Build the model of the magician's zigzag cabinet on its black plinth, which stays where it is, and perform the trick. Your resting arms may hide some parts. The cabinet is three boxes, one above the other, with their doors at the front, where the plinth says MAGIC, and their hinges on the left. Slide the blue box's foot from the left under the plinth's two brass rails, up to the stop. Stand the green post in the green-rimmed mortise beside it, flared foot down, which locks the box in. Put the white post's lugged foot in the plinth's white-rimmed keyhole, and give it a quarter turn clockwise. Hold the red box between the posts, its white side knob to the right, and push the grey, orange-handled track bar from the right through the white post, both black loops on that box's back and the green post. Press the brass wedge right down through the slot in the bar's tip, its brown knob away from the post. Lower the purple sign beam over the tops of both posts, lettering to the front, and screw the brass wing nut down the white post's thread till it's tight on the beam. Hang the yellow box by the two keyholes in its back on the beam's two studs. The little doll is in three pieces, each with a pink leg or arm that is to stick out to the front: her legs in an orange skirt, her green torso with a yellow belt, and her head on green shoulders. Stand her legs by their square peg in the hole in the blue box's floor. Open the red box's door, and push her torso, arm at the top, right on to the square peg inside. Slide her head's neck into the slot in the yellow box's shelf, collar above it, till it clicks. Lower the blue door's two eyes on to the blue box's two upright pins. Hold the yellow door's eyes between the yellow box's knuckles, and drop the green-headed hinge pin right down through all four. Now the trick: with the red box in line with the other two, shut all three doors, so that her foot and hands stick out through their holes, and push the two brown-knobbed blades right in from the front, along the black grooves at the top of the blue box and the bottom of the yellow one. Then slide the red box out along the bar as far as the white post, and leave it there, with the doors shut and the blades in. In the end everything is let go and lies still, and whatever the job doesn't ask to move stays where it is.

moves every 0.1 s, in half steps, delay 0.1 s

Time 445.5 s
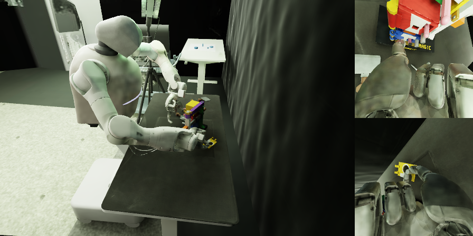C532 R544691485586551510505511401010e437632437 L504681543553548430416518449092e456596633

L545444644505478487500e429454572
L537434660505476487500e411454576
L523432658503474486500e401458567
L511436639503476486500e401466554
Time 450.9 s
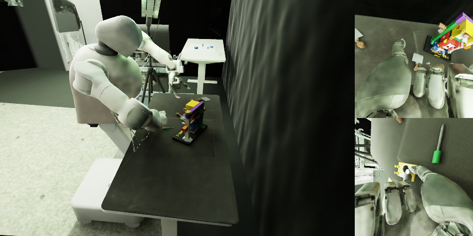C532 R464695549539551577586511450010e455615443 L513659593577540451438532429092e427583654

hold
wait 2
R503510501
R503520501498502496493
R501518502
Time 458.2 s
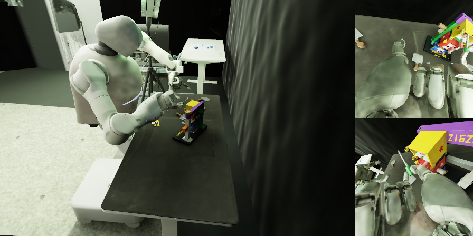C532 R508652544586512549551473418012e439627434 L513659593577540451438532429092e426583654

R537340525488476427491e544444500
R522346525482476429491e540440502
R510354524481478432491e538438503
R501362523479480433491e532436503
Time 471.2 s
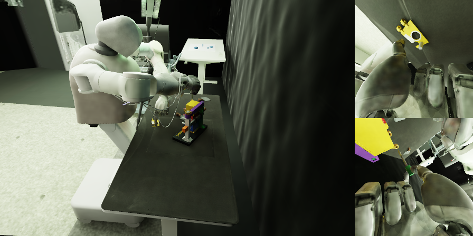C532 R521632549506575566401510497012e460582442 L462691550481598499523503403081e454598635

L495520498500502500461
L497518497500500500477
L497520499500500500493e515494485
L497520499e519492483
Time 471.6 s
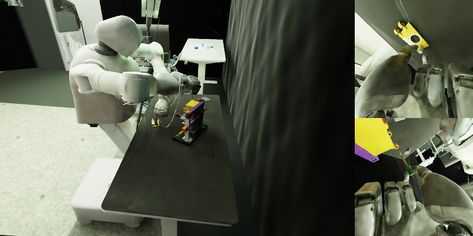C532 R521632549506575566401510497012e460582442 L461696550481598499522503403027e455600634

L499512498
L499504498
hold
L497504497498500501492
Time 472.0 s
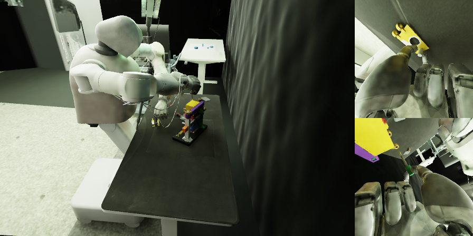C532 R521632549506575566401510497012e460582442 L461698549481598499522503402027e457599632

L492506497498500501492
L495504498500500500477
L499500498500500500481e507492495
L500500500500500500492e507492495
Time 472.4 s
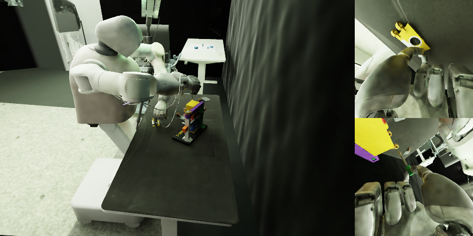C532 R521632549506575566401510497012e460582442 L460699549480598499522503402010e457600631

L500500500500500500492
L500500500500498500492
L500470500
L500440500
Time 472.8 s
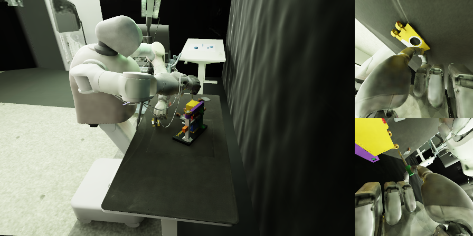C532 R521632549506575566401510497012e460582442 L460697549480598499522503403010e457599631

L503462501
L503492501
hold
hold
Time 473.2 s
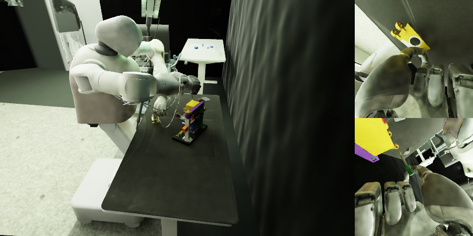C532 R521632549506575566401510497012e460582442 L460691549481598498522503403010e456595634

L497498499e500500500
L498496496499498503492e500500500
L500494491495494504492e498502501
L499492487493492505492e497504503
L499488483492490508492e495504504
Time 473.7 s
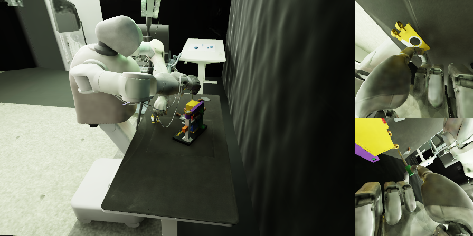C532 R521632549506575566401510497012e460582442 L460690548478598496525502403010e456595634

L499484478491486508492e495504504
L500480476489484509492e493504505
L501476473486482513492e493506505
L505474472485478515492e492508506
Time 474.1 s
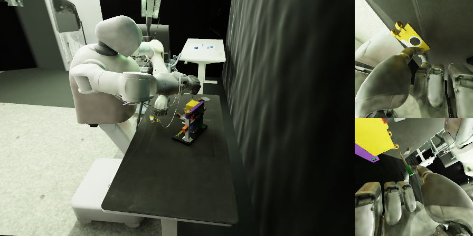C532 R521632549506575566401510497012e460582442 L460686543472595486535497407010e455597635

L509472470485476515492e490508507
L511470469485474515492e490508507
L513466470484472518492e491508508
L518464472483470521492e489508509
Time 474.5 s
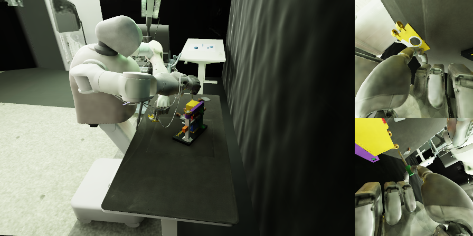C532 R521632549506575566401510497012e460582442 L462679535465588469553492416010e453598636

L524462474481468521492e487508510
L528460475480466524492e487510510
L532458479480464524492e485510511
L538458483483462525492e485508511
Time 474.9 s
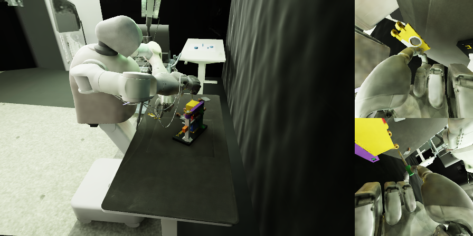C532 R521632549506575566401510497012e460582442 L467670529461575447574492433010e450600638

L543460488482460528492e485508511
L545462493480460529492e483508512
L548464501482460530492e481508512
L553466507483458531492e481506512
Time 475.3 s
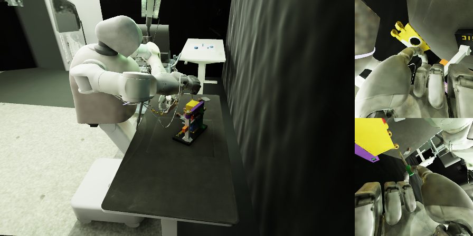C532 R521632549506575566401510497012e460582442 L477660526465558426591502459010e446602641

L556470513482456534492e481506512
L555474520482456534492e481506511
L553480527483458536492e479506511
L554486533482458538492e479504511
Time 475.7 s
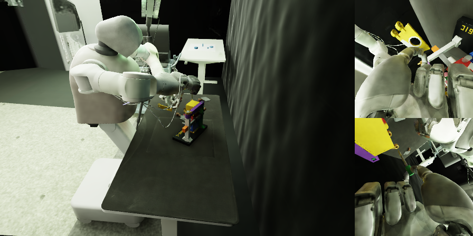C532 R521632549506575566401510497012e460582442 L490653529480539410596524489010e442603643

L552490539482458538492e481504511
L547494543483458540492e479502511
L542500545483458542492e479502511
L538506547484460544492e479502511
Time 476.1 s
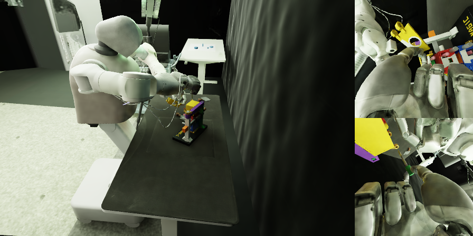C532 R521632549506575566401510497012e460582442 L503651538501523403584553513010e438604646

L532510549482462545492e479500511
L524514551482464545492e479498511
L517516549482464545492e479498511
L512516547483466547492e481496511
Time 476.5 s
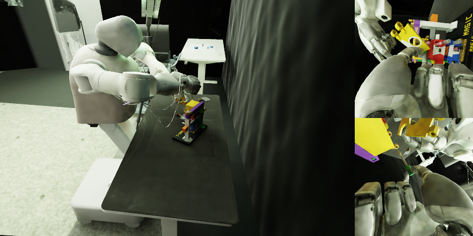C532 R521632549506575566401510497012e460582442 L510653549523513404555580524010e433604648

L504520544481468547492e481496511
L498518540481468547492e480496509
L490518537481472547492e480494509
L486516532479474546492e480492509
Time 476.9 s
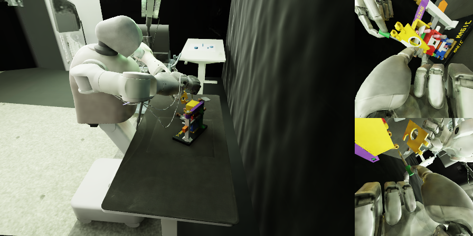C532 R521632549506575566401510497012e460582442 L512657559542512410516597520010e429603650

L482514528479474546492e482492508
L477510523479476546492e482492508
L475506518478478545492e484490507
L473502512477480543492e484490507
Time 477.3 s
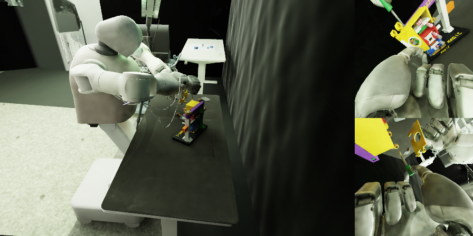C532 R521632549506575566401510497012e460582442 L508660565554514417479598503010e425601652

L471498508475482544492e484490507
L469494505476484541492e485490506
L470490502476486541492e485488506
L470486500476486539492e487488506
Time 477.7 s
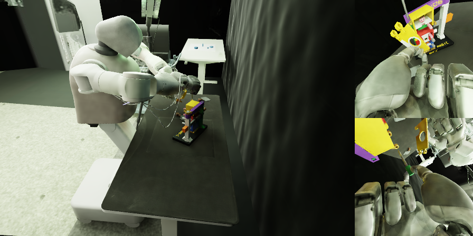C532 R521632549506575566401510497012e460582442 L502660567560517422450584480010e422599654

L471480498477486536492e487488506
L471478493477490536492e489490505
L474476492476490535492e491490504
L477472493477490532492e491488504
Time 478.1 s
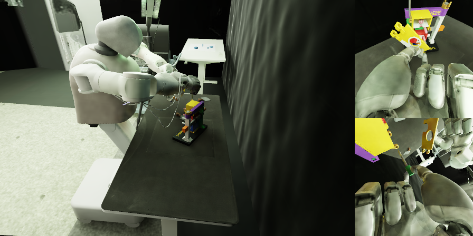C532 R521632549506575566401510497012e460582442 L495656566562520424432562461010e419597655

L479470492478492529492e491488504
L481470491477494527492e493490503
L483468490479494527492e493490503
L485468491480494524492e493490503
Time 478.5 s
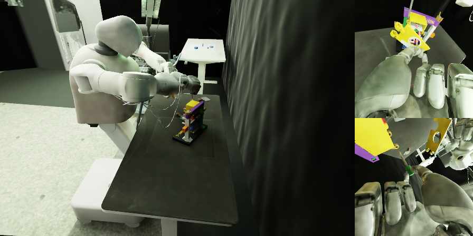C532 R521632549506575566401510497012e460582442 L491650564562520424424540449010e417595655

L486468493481494521492e493490503
L488468492483496521492e495492502
L489472494482498519492e496492502
L491474495483496516492e496492502
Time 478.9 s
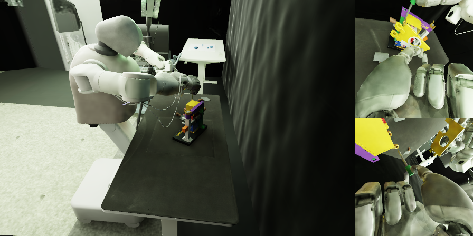C532 R521632549506575566401510497012e460582442 L488643562562519424421517440010e416593656

L494476496487496515492e496494502
L494480496490498513492e498496501
L496482495491500510492e500496500
L497486497492500508492e500496500
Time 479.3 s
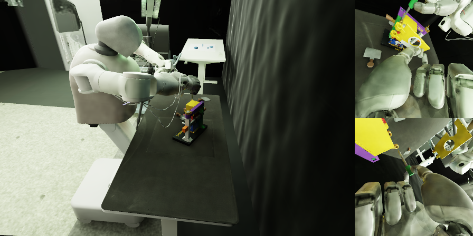C532 R521632549506575566401510497012e460582442 L486638560562518423422503438010e415591656

L497490499493498505492e498498501
L497494499e498498501
Le500500500
hold
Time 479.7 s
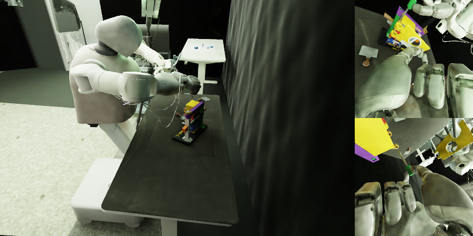C532 R521632549506575566401510497012e460582442 L486636560562518423422498437010e415591656

hold
hold
hold
L506504499e504510498
L521516497498496501492e511526495
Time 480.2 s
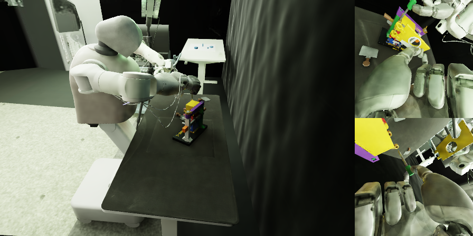C532 R521632549506575566401510497012e460582442 L486636560562518423422498437010e415592656

L537532490494492501492e521544489
L548546479494492501492e535560480
L549554463496496502492e549564472
L545558448e561558465
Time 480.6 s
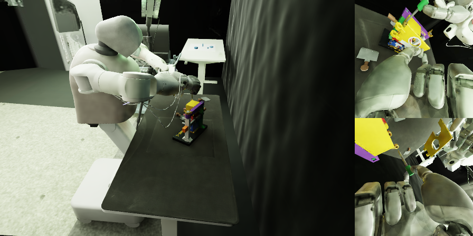C532 R521632549506575566401510497012e460582442 L494645557565516426426495433010e421601653

L538556437501506497492e567548460
L529550437505508498492e565534459
L521538447505508498492e553522466
L512522467504506498492e533512477
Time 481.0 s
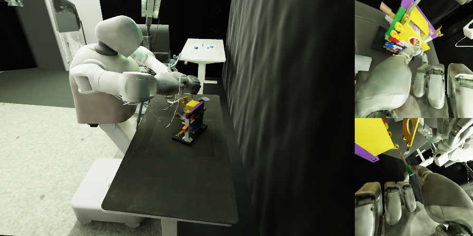C532 R521632549506575566401510497012e460582442 L502657545562518424423497436010e433610646

L505506487e513504490
hold
hold
hold
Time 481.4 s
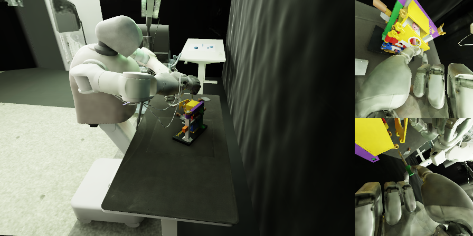C532 R521632549506575566401510497012e460582442 L503658542561518423422498438010e437611643

hold
L504500498
L505500498
L505498496497500499492
L505498496
L505500496499502498492
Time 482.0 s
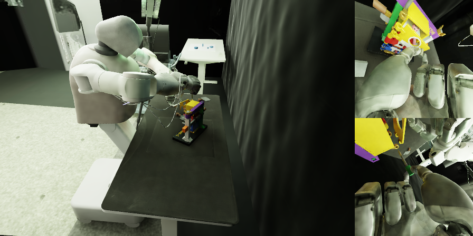C532 R521632549506575566401510497012e460582442 L504658541561517423422497437010e438612643

L505500498e514490496
L505500498e513488499
L505498498
L505498496
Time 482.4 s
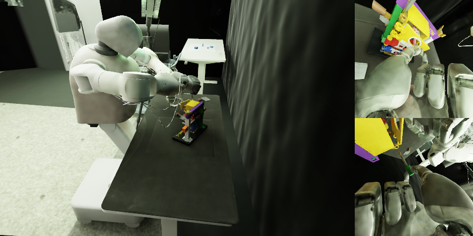C532 R521632549506575566401510497012e460582442 L505658541561517422422498438010e440611642

L507500495
L505500496
L505500496
L505500498
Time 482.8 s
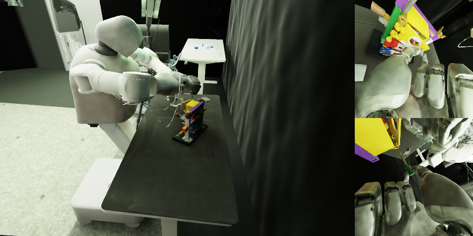C532 R521632549506575566401510497012e460582442 L506658540561517422422498438010e440611641

L505500498
L505500496e512490497
L505500496e512488497
L505498498
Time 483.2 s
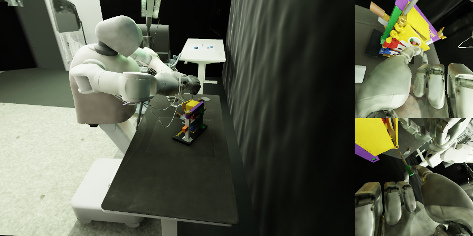C532 R521632549506575566401510497012e460582442 L507658539561517422421498438010e442611640

hold
hold
hold
R500502500498500501491
R501506502496498502491
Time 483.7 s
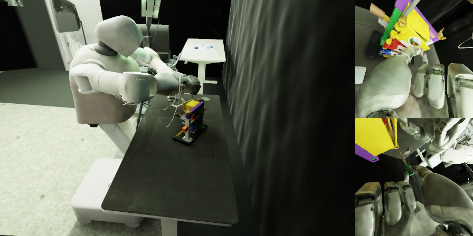C532 R521632549506575566401510497012e460582442 L508658539561517422421498438010e443610640

R501508502495498502491
R501506502495498504491
R500506500495496504491
R500506500495496502491e503480512
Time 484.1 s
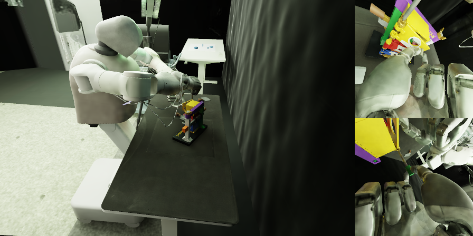C532 R521634549503577563400508495012e460581443 L508658539561517422422498438010e443610640

R501506502e503480512
R501504502
R500508500
R500508500
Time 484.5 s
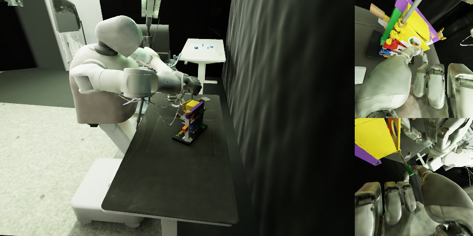C532 R521635549502578562400507494012e461579444 L508658539561517422422498438010e443610640

R500506500
R500506500
R500508500e503488507
R500508500e501486508
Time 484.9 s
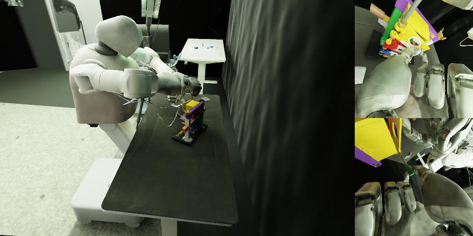C532 R521636549502578562400507494012e461580445 L508658539561517422421498438010e443610640

R500508500
R502508499
R502508499
R500508500
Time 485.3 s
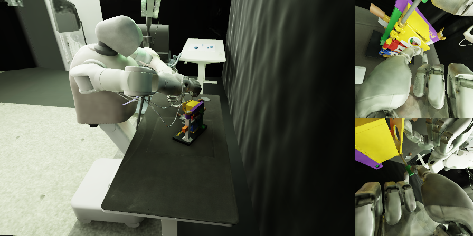C532 R521638549502578562400507494012e461578446 L508658539561517422421498438010e443610640

R500506500
R500506500
R500506500e501490508
R502508499e501488508
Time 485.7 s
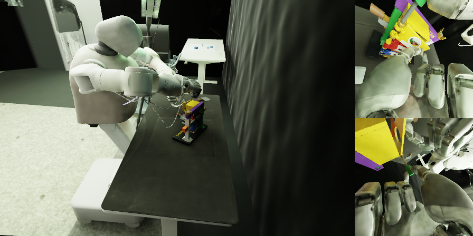C532 R521639549502578562400507494012e462579446 L508658539561517422421498438010e443610640

R502508499
R500508500
R500506500
R500506500
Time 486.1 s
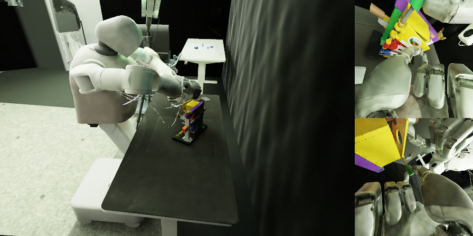C532 R521641549502578562400507494012e462578447 L508658539561517422421498438010e443610640

R500508500
R502508499
R502508499
R500508500
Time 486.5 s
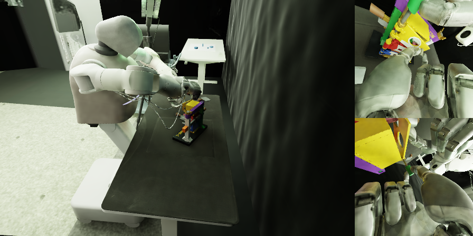C532 R521642549501578562400507494012e462578447 L508658539561517422421498438010e443610640

R500508500e501492508
R500506500e501490508
R500504500
R502506499
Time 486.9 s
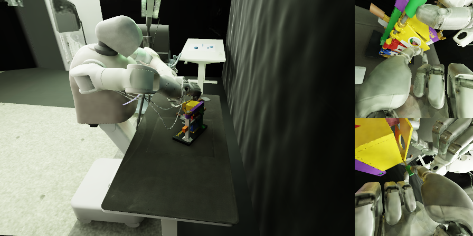C532 R521644549502578562400507494012e463578448 L508658539561517422421498438010e443610640

R502508499
R500508500
R500506500
R500506500
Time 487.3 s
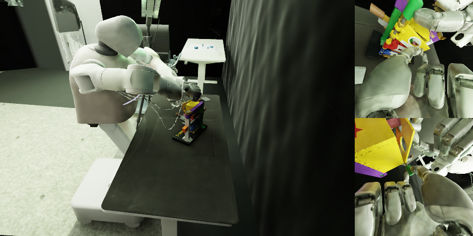C532 R521645549502578562400507494012e463579448 L508658539561517422421498438010e443610640

R500508500
R500508500
R502508499
R502508499
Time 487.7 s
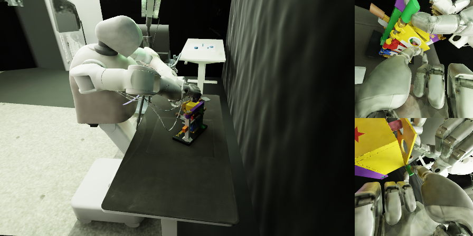C532 R521646549502578562400507494012e463579449 L508658539561517422421498438010e443610640

R499510498
R500500500
R500500500
hold
